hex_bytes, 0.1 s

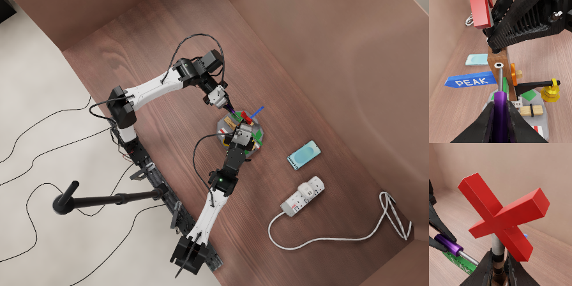R 107 1114 239, 30 25 92, 95 0 -31, 9. L 57 1138 298, 66 46 -59, -73 22 -65, 11. Camera 1406, 0 99 15, 100 0 0

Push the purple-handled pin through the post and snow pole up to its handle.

800800800800800800FFF80180480B800800800FFF
